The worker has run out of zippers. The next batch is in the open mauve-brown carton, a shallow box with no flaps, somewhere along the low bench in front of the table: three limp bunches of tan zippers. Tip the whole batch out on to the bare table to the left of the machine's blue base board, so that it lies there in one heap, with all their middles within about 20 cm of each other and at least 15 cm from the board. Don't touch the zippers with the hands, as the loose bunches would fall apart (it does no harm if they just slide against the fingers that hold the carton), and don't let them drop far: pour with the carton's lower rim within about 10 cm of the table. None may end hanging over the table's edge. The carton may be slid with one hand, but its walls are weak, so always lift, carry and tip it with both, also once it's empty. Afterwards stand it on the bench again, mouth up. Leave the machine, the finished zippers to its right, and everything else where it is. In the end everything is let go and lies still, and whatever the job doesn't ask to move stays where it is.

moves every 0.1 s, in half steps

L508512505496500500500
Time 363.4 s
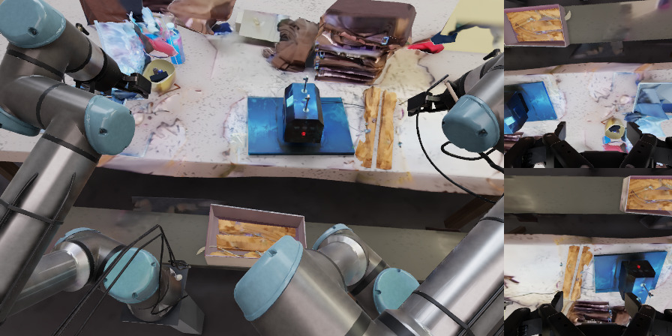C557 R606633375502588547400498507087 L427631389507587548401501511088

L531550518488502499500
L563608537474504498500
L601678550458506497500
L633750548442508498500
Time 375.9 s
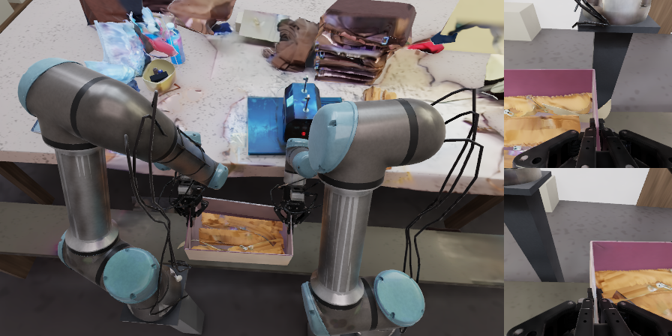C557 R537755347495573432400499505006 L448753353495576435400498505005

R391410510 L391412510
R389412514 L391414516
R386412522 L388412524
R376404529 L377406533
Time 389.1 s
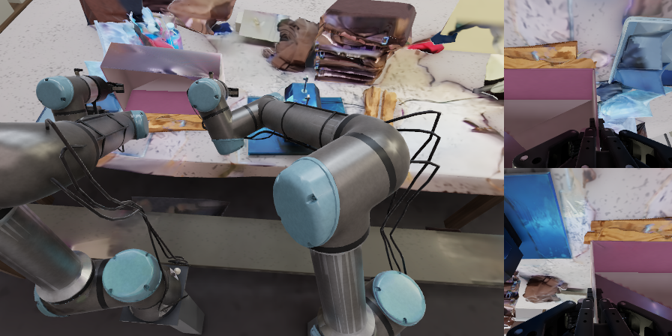C557 R476677441504566575400500505006 L388676446504563578400501505006

R498496448474500502494 L496498450474500502495
R498498448474502502494 L496498450474500502495
R498498448474502502494 L496498450472500502495
R498498446472502502494 L496498448472500504495
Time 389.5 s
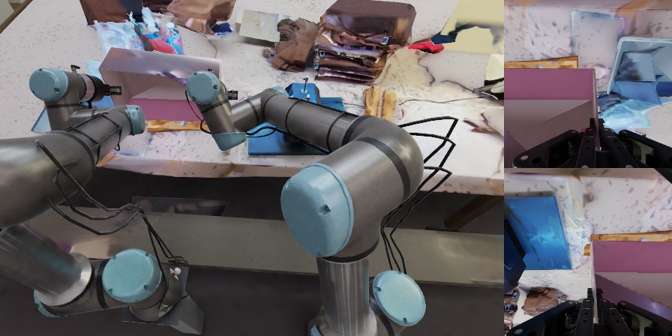C557 R476677436503573568400500505006 L388676441504570571400501505006

R498498448474500502494 L496498450474500502495
R498498448474500502494 L496502450474500502495
R498500448474500502494 L496502450474500502495
R498502448472500502494 L496504450472500502495
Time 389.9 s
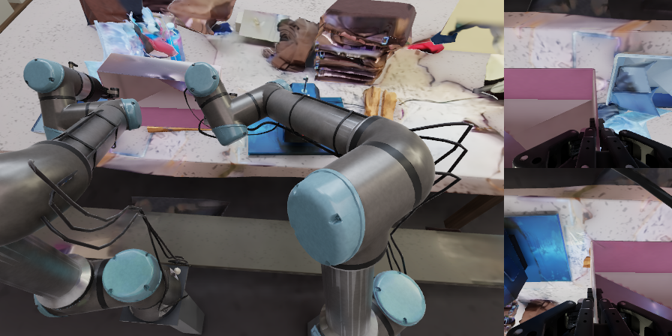C557 R475678429503581559400500505006 L387676434503579562400501504006

R498502448472500502494 L496506448472500504495
R500504450474502502494 L498506450472500502495
R500506450474502502494 L498508450474500502495
R500506450474502502494 L498510450474502502495
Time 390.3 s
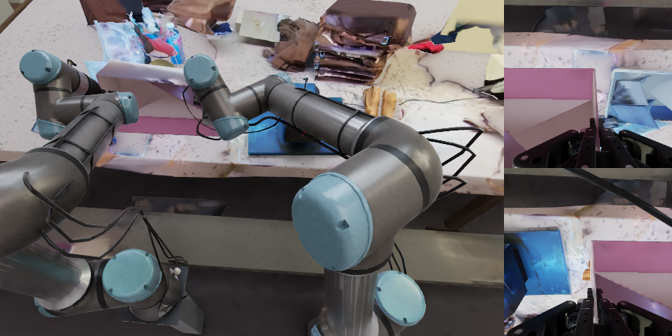C557 R475679423502587549400500505006 L386677429502585552400500504006

R500508450472502502494 L498510450472502502495
R500510450472502502494 L498512450472502502495
R500510452474500502494 L498512452472500502495
R498512452474500502494 L498514452474500502495
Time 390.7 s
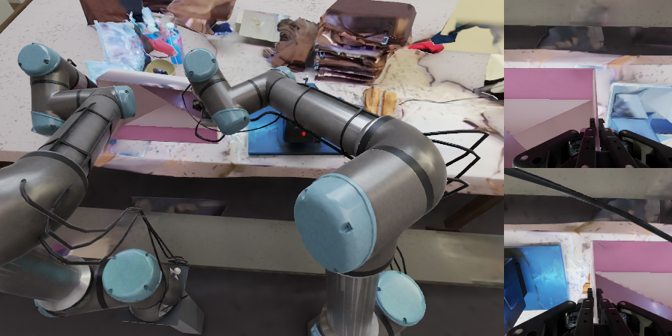C557 R474681418502592539400500505006 L386679423502591542400500504006

R498512452474500502494 L497516454474500504495
R498514452472502502494 L495518454474500504495
R498516452472502502494 L495518454472502504495
R497516454472502502494 L497518454472502502495
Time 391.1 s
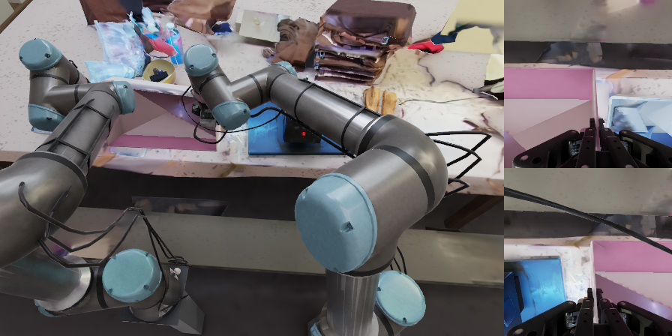C557 R474683413501596530400500505006 L385681418501594533400500504006

R497518454474502502494 L497520456472502502495
R497522456472502502494 L497522456472502502495
R497524456472500502494 L497526456472500502495
R497526454472500502494 L497526456472500502495
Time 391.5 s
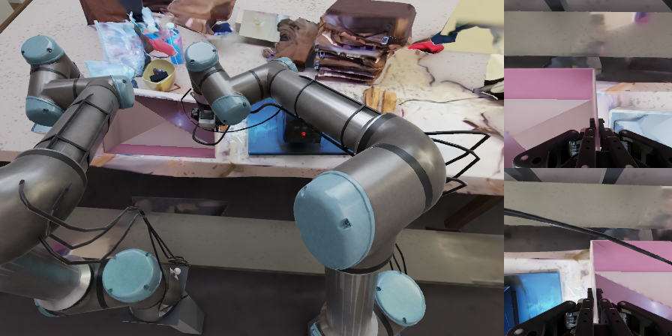C557 R473685408500598519400499505006 L385683413500598522400499504006

R497526456472500502494 L497526458472500502495
R497526456472500502494 L497526458472500502495
R497526456472502502494 L497526458472502502495
R497526456472502502494 L497528458472502502495
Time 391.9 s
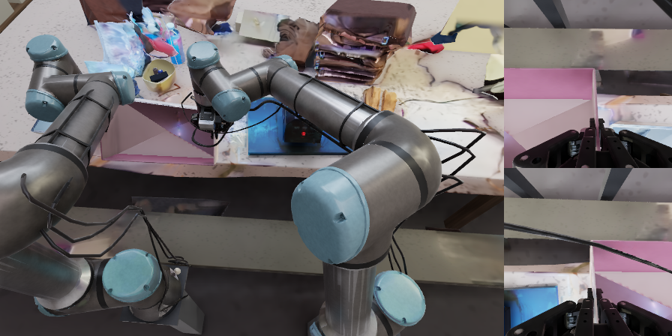C557 R473689402499600506400499505006 L384687408500600509400499504006

R497526456472502502494 L497528458472502502495
R497526458474502502494 L497526458474502502495
R497526458474500502494 L497526458472500502495
R497526458472500502494 L497528458472500502495
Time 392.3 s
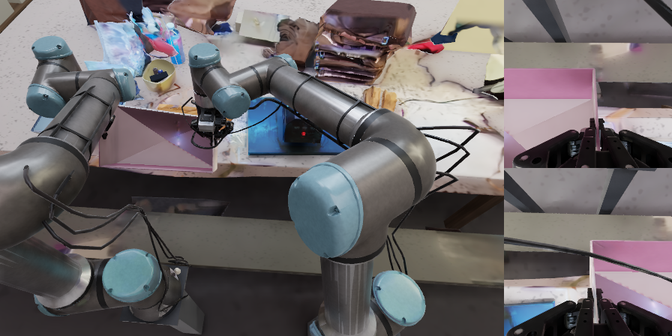C557 R472692397498600495400499506006 L384690403499600498400499505006

R497526458472500502494 L497528458472500502495
R497526456472500502494 L497528458472500502495
R497526458472500502494 L497526458474502502495
R497526456472500500494 L497526458472502502495
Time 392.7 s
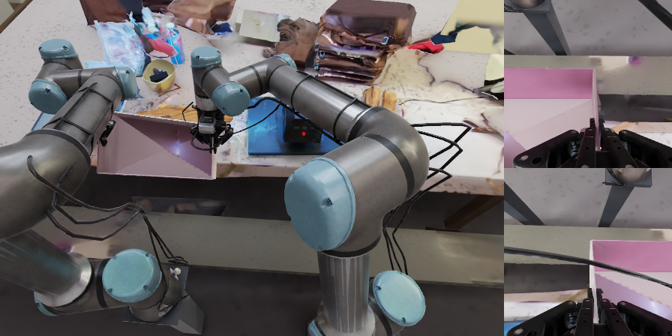C557 R472695392497599483400498505006 L383694398498599487400499505006

R497526456472500500494 L497526458472502502495
R497526456472502500494 L497526458472502502495
R497526456472502502494 L497526458472500502495
R497524458472502502494 L497526460472500502495
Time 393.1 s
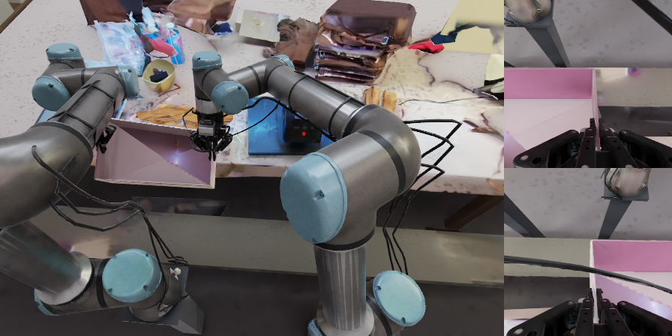C557 R471698388497596474400499506006 L382697394497597477400498505006

R497524458472502502494 L497526458472500502495
R497524458472500502494 L497526458472500502495
R497524456472500502494 L497526458472502502495
R497524456472500502494 L497526458472502502495
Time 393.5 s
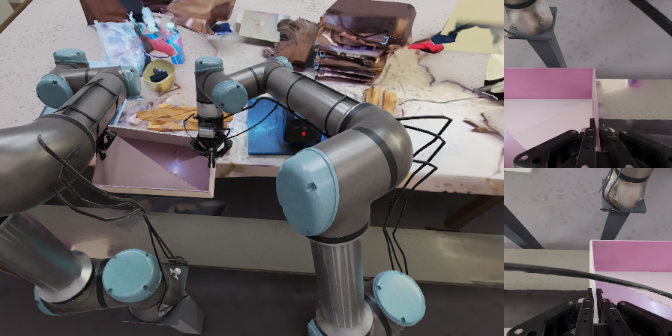C557 R470702383496593463400498506006 L382700389497594466400498505006

R497524458474500500494 L497526460472502502495
R497524458474500500494 L497526460472502502495
R495526458472500500494 L495526460472500502495
R495526458472500502494 L495528458472500502495
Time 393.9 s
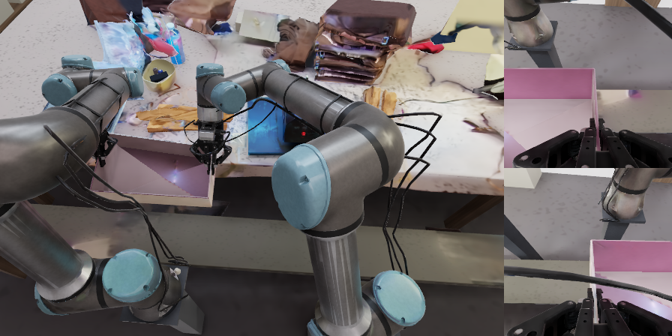C557 R470705377496587451400498506006 L381704384496589454400498505006

R495526458472502502494 L495528458472500502495
R495524460472502502494 L497526460472500502495
R495526462474502500494 L497528462476500500495
R495528462478502500494 L497530464478500500495
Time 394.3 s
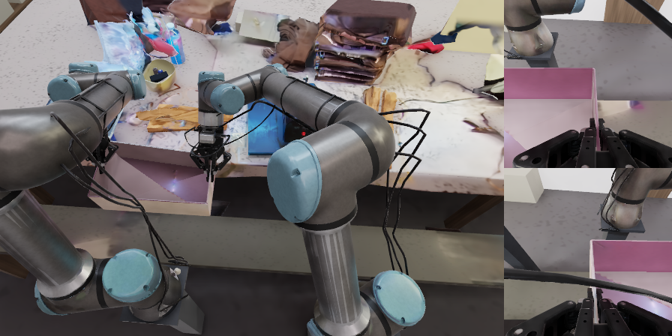C557 R469708373495582443400498506006 L381707380495584446400498505006

R495530464480500501494 L495532464480502501495
R495532462480500501494 L495534462480502501495
R495532462480500501494 L495534460480502501495
R495530464482500501494 L495532464482500501495
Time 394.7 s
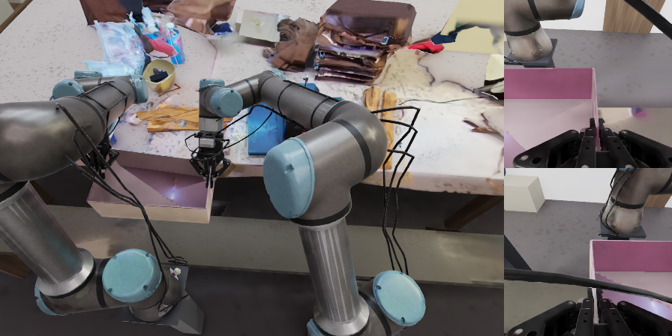C557 R468713369495576436400498506006 L380711375495579439400498506006

R495532466486500501494 L495534466486500501495
R492534467490500499494 L494536467490500501495
R492538467 L494538469494500500495
R492540469 L492540471
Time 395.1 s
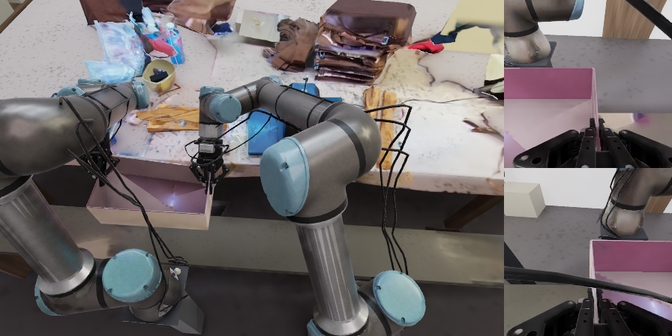C557 R468717365495573432400498506006 L379716372494576435400498506006

R492542469 L492540471
R492542469 L494540471
R492542471 L494540471
R492538473 L494538473
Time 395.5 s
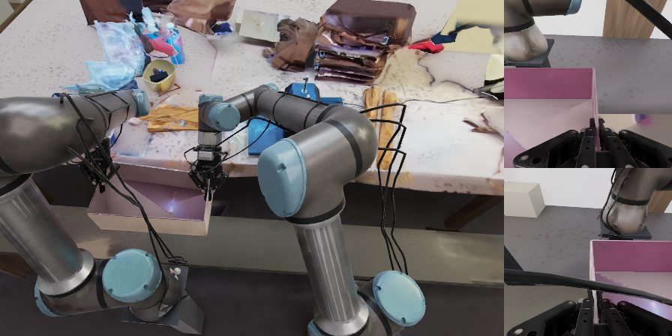C557 R467722362495573432400499506006 L378721369495576435400498506006

R492538475 L494540475
R492540477 L494540477
R491542479 L494542477
R491544479 L493544479
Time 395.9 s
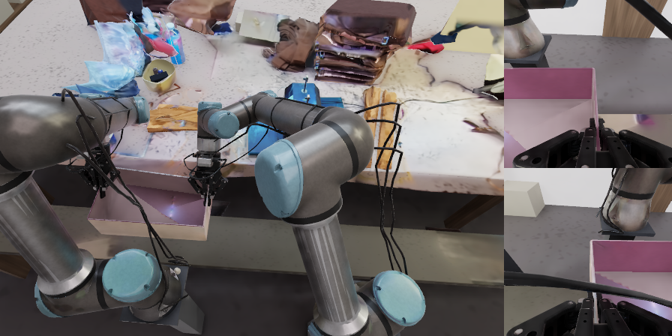C557 R466727360495573432400499506006 L377726367495576435400498506006

R491544481 L493546479
R491546481 L493546479
R491546481 L491546481
R491542481 L493542481
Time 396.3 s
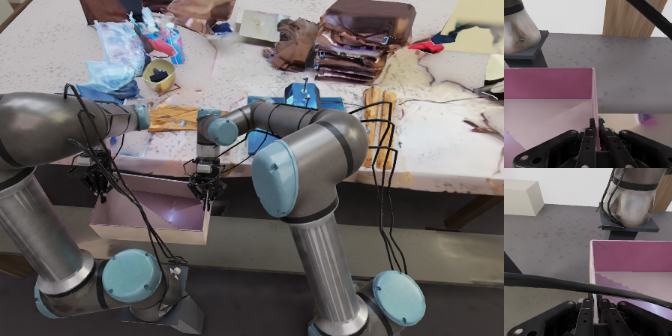C557 R465732358495573432400499506006 L376730365495576435400498506006

R491542483 L493542483
R491542483 L493542483
R491544483 L493544483
R491544483 L493546483
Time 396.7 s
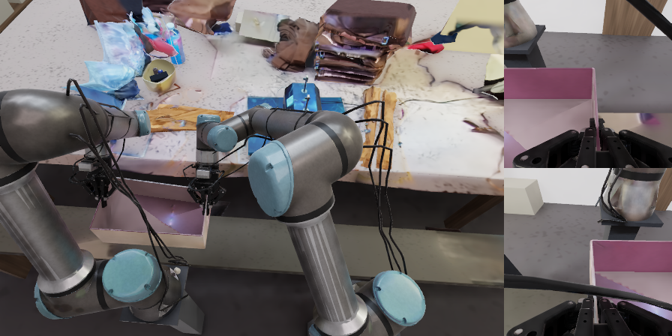C557 R464738357495573432400499506006 L375736363495576435400498506006

R491546483 L493546483
R491546483 L493546483
R491546483 L493546483
R491542485 L493542483
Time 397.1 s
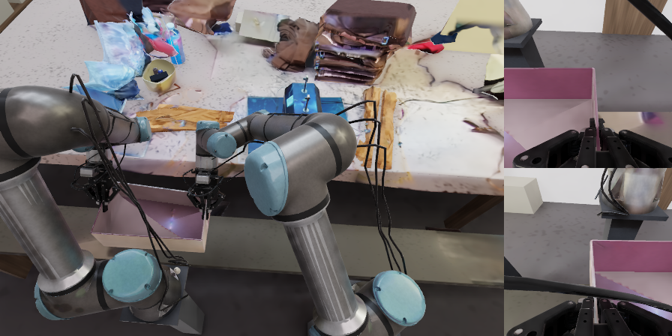C557 R463743355495573432400499506006 L374742362495576435400498506005

R491542485 L493544485
R493542487 L493544485
R493544487 L495546486
R493546487 L495546488
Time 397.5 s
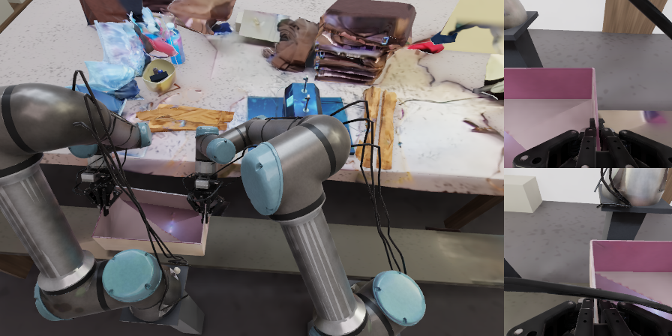C557 R462749354495573432400499506006 L373747361495576435400498506005

R493546487 L495546488
R491546487 L495546488
R491546487 L495546488
R493544487 L495544488
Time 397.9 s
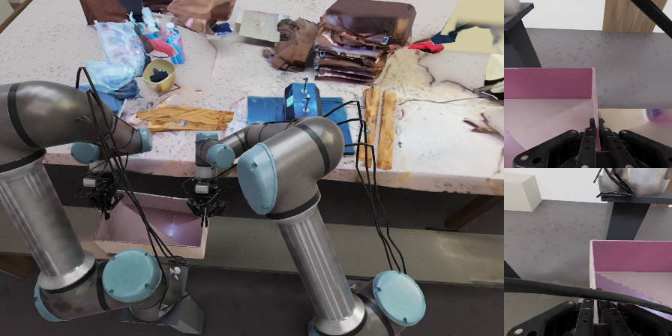C557 R461754353495573432400499506006 L372753360495576435400498506005

R493542489 L497542488
R495538490 L497538490
R497534492 L499536492
R496532494 L499532492
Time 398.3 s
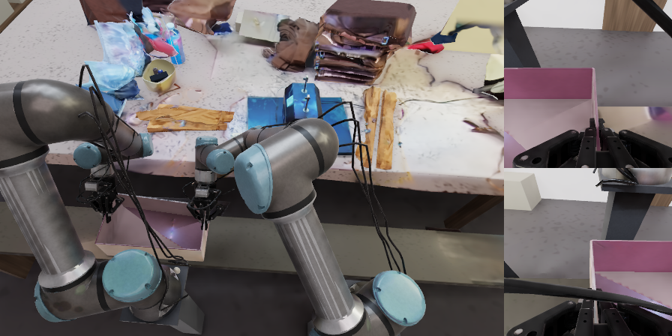C557 R460759352495573432400499506006 L371758359495576435400498506005

R498528494 L500528494
R498526494 L500526494
R498524496 L500524494
R498520496 L500522494
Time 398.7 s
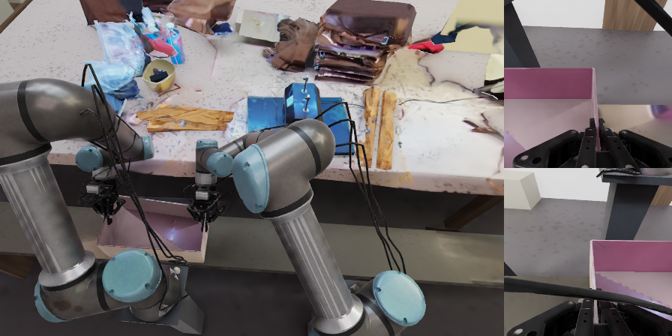C557 R460763352495573432400499506006 L371761359495576435400498506005

R498518496 L500518494
R498516496 L500516494
R498514496 L500514496
R498512496 L500514496
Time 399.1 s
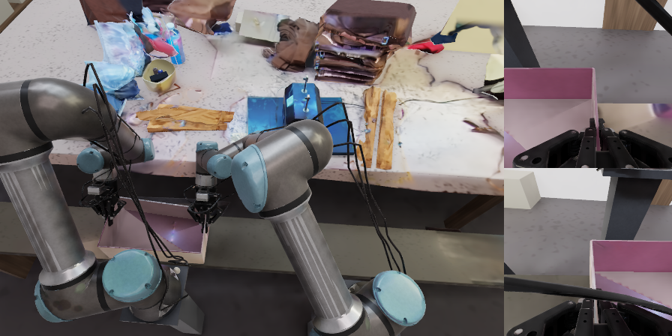C557 R460765352495573432400499506006 L371764359495576435400498506005

R498512496 L500512496
R498510496 L500510496
R498510498 L500510496
R498508498 L500508496
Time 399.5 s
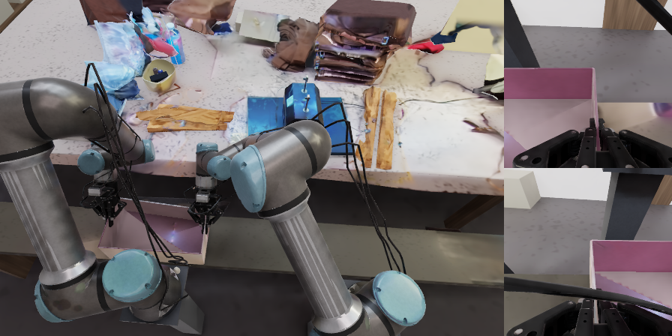C557 R460767351495573432400499506006 L371765358495576435400498506005

R498508498 L502508496
R498506498 L502506496
R498506498 L502506496
R498506498 L502506496
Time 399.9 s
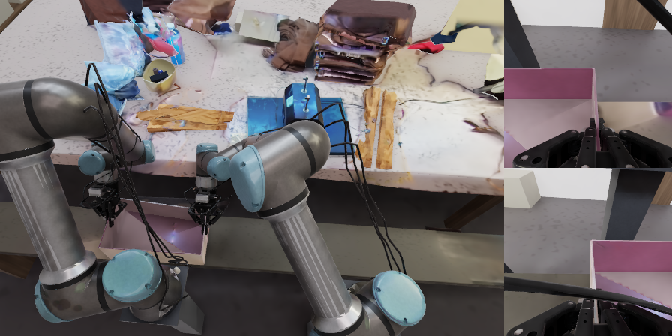C557 R460768351495573432400499506006 L371766358495576435400498506005

R498506498 L502506496
R498506498 L502508496
R498506498 L502508496
R498506498 L500508496
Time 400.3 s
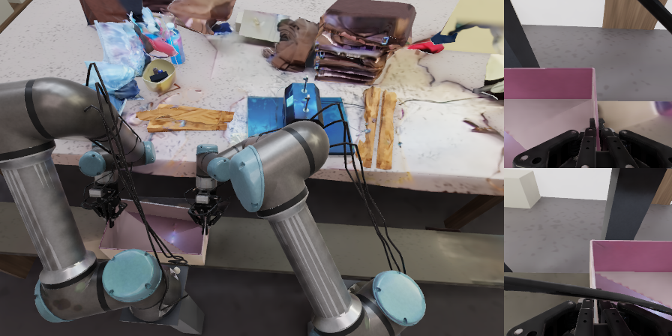C557 R460769351495573432400499506006 L371767358495576435400498506006

R498504498 L500506496
L500504496
hold
hold
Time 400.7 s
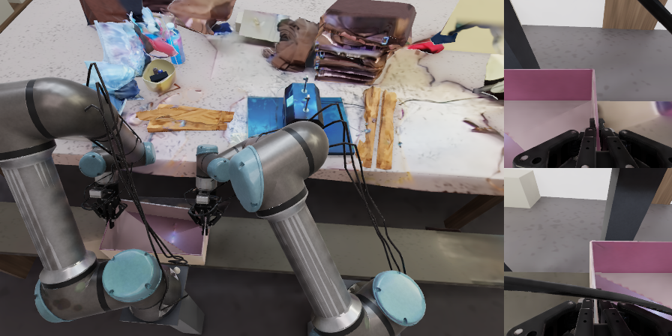C557 R460769351495573432400499506006 L371768358495576435400498506006

hold
hold
R500498498500502500534 L502498498500500500534
R500498498500500500534 L502498498500500500534
R500498498500500500534 L502498498500500500534
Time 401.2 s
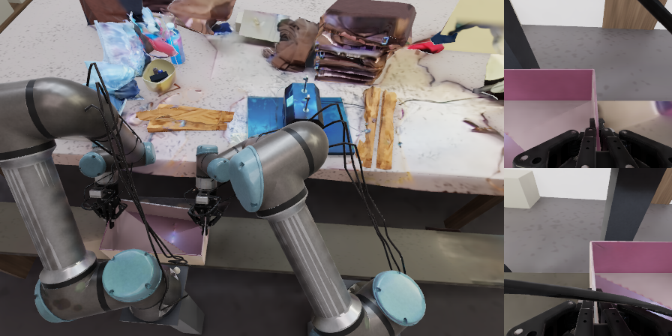C557 R459769351495573432400499507011 L371768358495576435400498506011

R500500498500500502534 L502498498500500500534
R502500500500500500524 L502498498498500500524
R502500500500500500508 L502498498498500500510
hold
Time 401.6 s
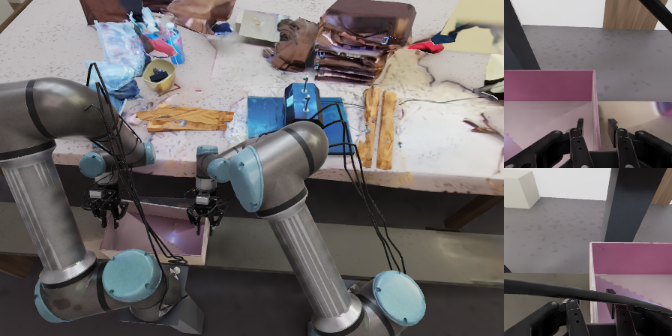C557 R459769351495573432400499507040 L371768358495575435400498506039

hold
hold
hold
hold
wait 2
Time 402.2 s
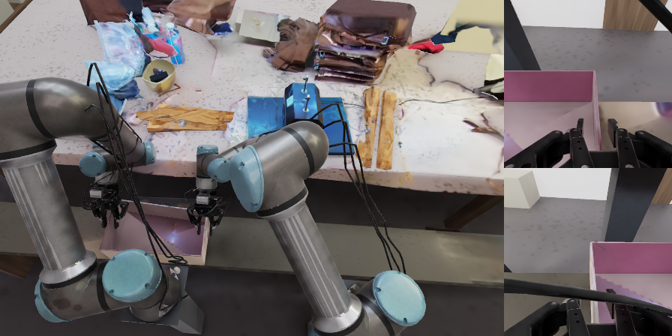C557 R460769351495573432400499507040 L371768358495575434400498506039

R500478506508500501522 L500480506508500499522
R499458514516500499522 L501462512514502499522
R500420526530500498522 L502422524528502498522
R501388536542500497522 L501390534540500497522
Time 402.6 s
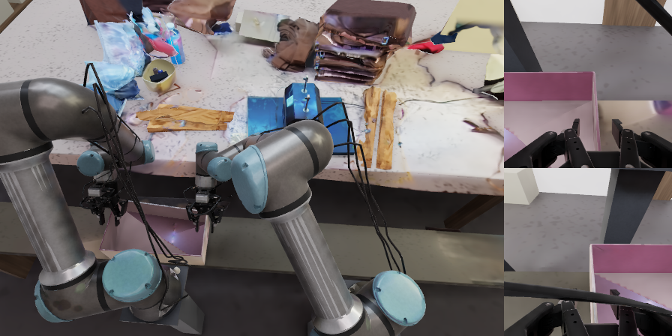C557 R460765353495577436400499507056 L371764360495579439400498506056

R503362544550500496510 L503364542548500496511
R502346550557500494500 L503350546555500494500
R502338552559502494500 L502342548557500494500
R504334552561502494500 L502338548559500494500
